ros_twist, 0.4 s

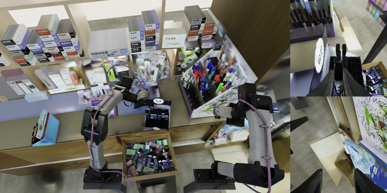R 222 -351 283, 21 -4 -98, 95 -24 21, 40. L 374 40 198, -7 -88 -46, -100 8 0, 11. Camera -133 43 1016, 56 3 -83, 0 -100 -3

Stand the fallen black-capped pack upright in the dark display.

right_twist: {linear: {x: 0.000, y: 0.000, z: 0.000}, angular: {x: 0.00, y: 0.00, z: 0.00}}
right_gripper: {position: 0.040}
left_twist: {linear: {x: 0.000, y: 0.001, z: -0.027}, angular: {x: 0.00, y: 0.00, z: 0.00}}
left_gripper: {position: 0.005}
